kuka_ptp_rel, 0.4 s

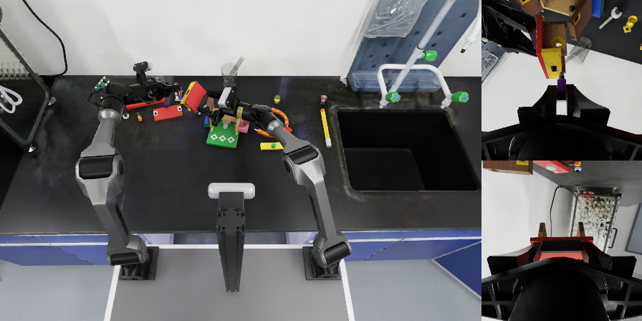R joints 23 138 -109 -72 -48 55, 519 92 218, 38 92 -8, -92 37 -12, 58. L joints 6 113 -98 -62 52 43, 531 196 274, 61 -64 -47, 38 76 -53, 11. Camera -199 -12 1038, 50 -2 -87, -1 -100 2

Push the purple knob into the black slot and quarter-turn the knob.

R: GRIP(16.8)
L: PTP_REL {A1 -0.01, A2 0.05, A3 -0.19, A4 0.20, A5 0.06, A6 -0.14}
L: GRIP(0.0)
